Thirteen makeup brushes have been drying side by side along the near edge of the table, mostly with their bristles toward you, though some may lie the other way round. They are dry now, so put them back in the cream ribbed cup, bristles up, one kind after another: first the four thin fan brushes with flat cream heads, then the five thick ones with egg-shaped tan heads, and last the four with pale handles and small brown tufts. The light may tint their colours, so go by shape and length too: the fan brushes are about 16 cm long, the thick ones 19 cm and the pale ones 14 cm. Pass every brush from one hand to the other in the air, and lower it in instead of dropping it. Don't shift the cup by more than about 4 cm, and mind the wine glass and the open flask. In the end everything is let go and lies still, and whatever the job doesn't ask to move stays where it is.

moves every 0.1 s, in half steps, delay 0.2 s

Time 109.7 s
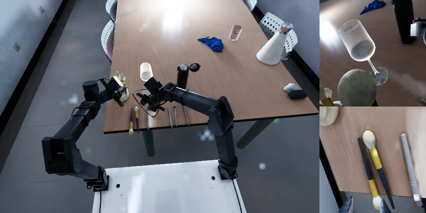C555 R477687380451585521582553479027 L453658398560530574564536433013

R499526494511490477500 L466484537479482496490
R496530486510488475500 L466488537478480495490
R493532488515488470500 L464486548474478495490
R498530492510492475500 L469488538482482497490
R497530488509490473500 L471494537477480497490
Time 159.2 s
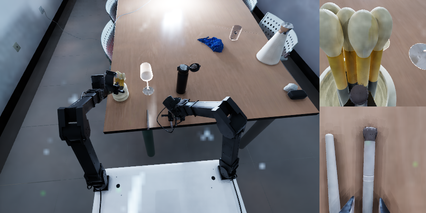C555 R524714382500591541600499503024 L437686422528558576594499466010

R500500500500500500476 L502502499500500500516
R500500500500500500476 L502502499500500500516
R500500500500500500488 L500500500500500500513
R502500499500500500492
R500500500500500500492
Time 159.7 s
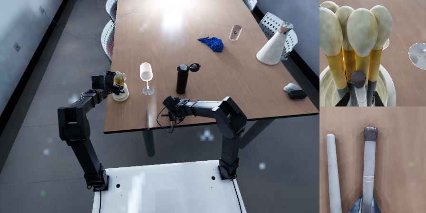C555 R523714382500591541600499503009 L437686422528558576594499466024

R500500500500500500492
hold
R498484501502496503492 L497492490498502497500
R496466500504492507492 L495486480496502493500
R480444503509482515492 L492472460493504485500
R466430502514472519492 L491464447492506479500
R472452503511480514492 L495476461494504483500
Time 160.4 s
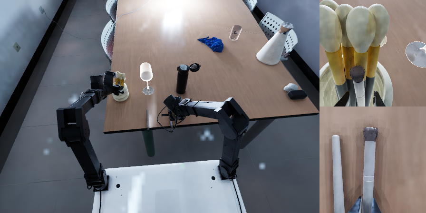C555 R522709382494590543600503508009 L436684419532559575593494464025

R465460505509478515492 L503482458493506481500
R455460504511472519492 L507480446491506477500
R440450506516466526492 L515472437490508471500
R436450506518466526492 L517472440488508470500
R433456506517466527492 L527482441486510469505
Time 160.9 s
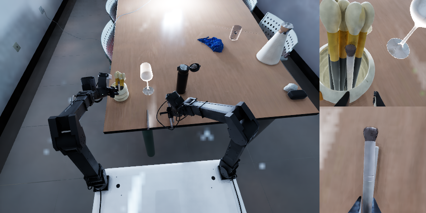C555 R515700383475585546595514526009 L436678409543556571590479462025

R433458506517466527492 L530486442486510469505
R430460505519464528492 L536488443487510468500
R429462503518464526492 L538490447487510468500
R428466504518464526492 L541490449487510468500
R428468504517464527492 L542490453488508470500
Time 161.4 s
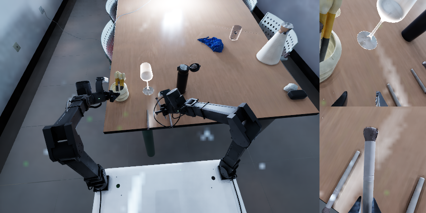C555 R499692384445571544579528554009 L443674395562549562578453459029

R424466506518466529492 L545490459488508470505
R423464505518464529492 L547490462490510469505
R426464505519464528492 L553494475490510469500
R425464504520464530492 L555498487488510470500
R436468502517470525492 L554502507492508475500
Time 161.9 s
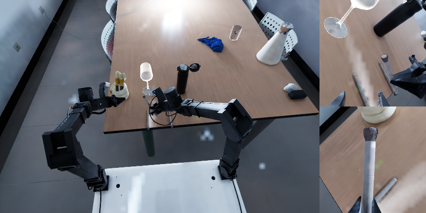C555 R484688384422554532556535575009 L453673386576538554562432461033

R451474500512476520492 L546508519493504481500
R468476501509484515492 L534508517494502487500
R481482500506492510492 L525506515498502492500
R491484501506496506492 L523506514499500494500
R494486501505498504492 L520506514497500495500
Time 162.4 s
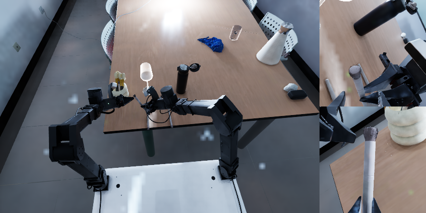C555 R475686385412542523539535585009 L463674389582529548550423462033

R494488501 L517506513
R494486501 L511506510
R494488501 L509502511501498497500
R496490500 L512502512
R497494499 L512504512
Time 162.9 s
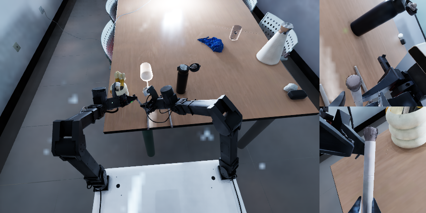C555 R474685385412541524539534586009 L467675391584528548548421462033

R499496498 L511506510
L504504507
L500500507
L499500505
L498500504
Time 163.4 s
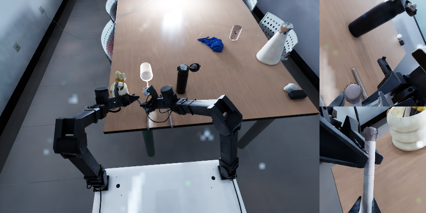C555 R474685385412540524538534586009 L469676392584527547547420462033

hold
hold
L498504504
L495508508
L497506507500500500466
L498502504500500500466
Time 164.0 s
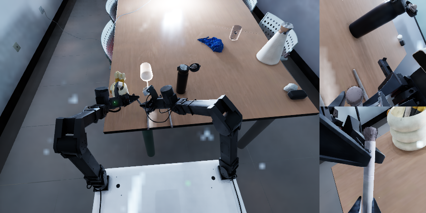C555 R474685385412540523538534586009 L469677392584527548547420463033

L500498500500502500480
L498498501500500500491
L499500498500500500491
L499500498500500500491
R500500500500500500516
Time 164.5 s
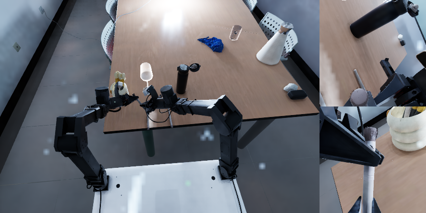C555 R474684385412540524538534586009 L469677393584527547547420463010

R500500500500500500516
R500500500500500500513
hold
hold
hold
hold
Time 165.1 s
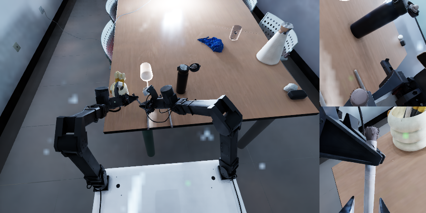C555 R474684385411540523538534586024 L469677393584527548547420463010

R512500500497506495500 L489488497502500503491
R522498498494512490500 L479476496503498510491
R539504495489522481500 L461460498507496519491
R550514493485530476500 L450452502511492526491
R539516495488524480500 L460472503508494521491
R539522495488524480500 L460478511506494522491
R548526494484528477500 L450472519508492528491
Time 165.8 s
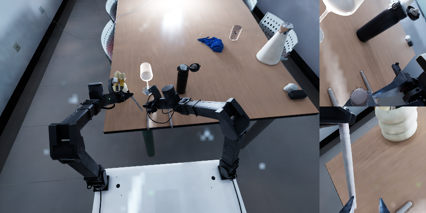C555 R480683384419550532551533580024 L462669393579533552557428460010

R537522496487524482500 L458476516506494522491
R540526497488524480500 L459480521507494524491
R546532495485528476500 L453478531508492528491
R539524495489524481500 L461484528507492524491
R540524497489524481500 L460490531506494525491
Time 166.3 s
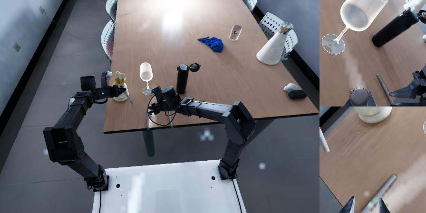C555 R490687382436565540570529565024 L451662398568544559572444459010

R546528495486528478500 L452488541505492527491
R540524497489524481500 L460488534506494522491
R540526497489526481500 L462492537507494524491
R547528497488530477500 L456492548508492528491
R538524498490524480500 L465494538506492522491
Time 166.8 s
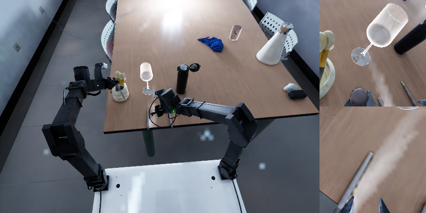C555 R498692381452576544583523550024 L442658406557551564582460459010

R543528497489526478500 L467498541506492525491
R546534495486528478500 L469500549508492528491
R542530496488524480500 L473502540506494522491
R539528495490522480500 L484508535505494520491
R536526497491520482500 L490510537506494517491
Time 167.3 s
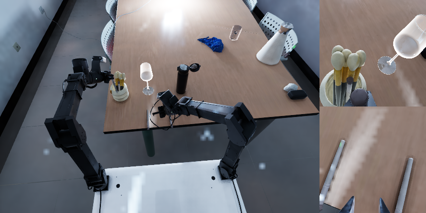C555 R506696380472585545594513533024 L434657417542556571590479462010

R536526497491520482500 L491512538506494517491
R531522497493518485500 L489508532507496515491
R525516499495514489500 L491502524506496513491
R522514498495512489500 L495502519503496510491
R521514499495510489500 L497504518505498509491
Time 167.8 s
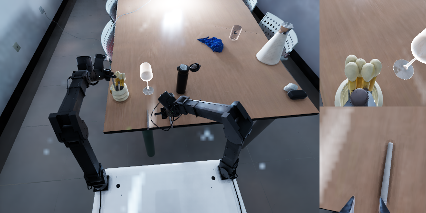C555 R511699379485589543597506522024 L433659423534559574593491464010

R522516498495510489500 L500508519504498507491
R522516498495510489500 L500508519504498507491
R522516498495512489500 L500510519502496508491
R521514499498510489500 L500506516503498505491
R517510501499508491500 L499500510
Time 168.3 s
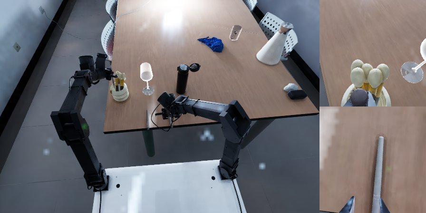C555 R513701379491591541599502517024 L433661426530559575594496466010

R513506502499506494500 L498498508
R512506500499504494500 L499498505
R511506498499504494500 L499498505
R511508498499504494500 L499498505
R509506499 L498498504
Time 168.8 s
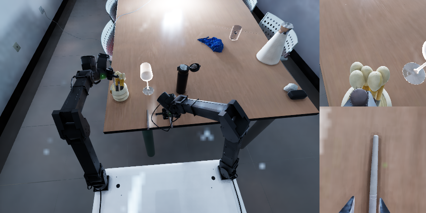C555 R515702379494591541599500514024 L434661427530559575594497465010

R504502500 L498498504
hold
hold
hold
hold
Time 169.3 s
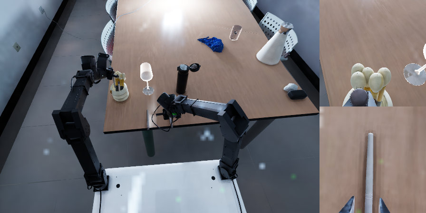C555 R516702379496591541599499513024 L433661427529558576594498466010

R500508504 L497516499
R501516509 L496530498
R499526514 L496554493
R498532515 L493564493
R498534515 L493562493
R497528514 L494546494
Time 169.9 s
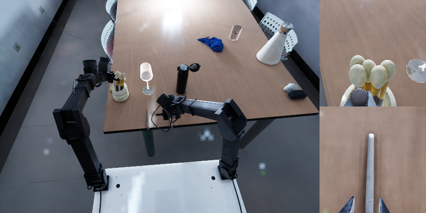C555 R515706380496591541599498512024 L433670427529559575594497466010

R496520509 L498528497
R497516507 L498524497
R499514505 L500524496
R499514505 L499526494
R498512504 L500522496
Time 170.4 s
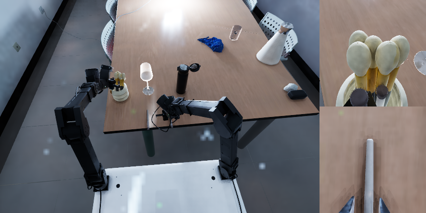C555 R515711383497591541599498512024 L431680425528559576594498466010

R497510502 L501518497
R497508502 L501516497
R498508501 L502518496
R498508501 L501520495
R497508502 L501518495
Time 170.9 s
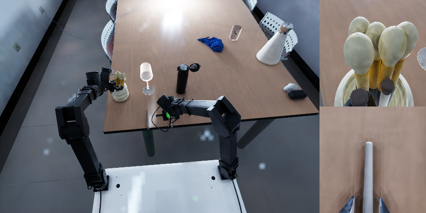C555 R515713384497591541599498512024 L431684425528558576594499466010

R497508499 L502512496
R497504499 L503506498
L503504498
L503504498
L502504496
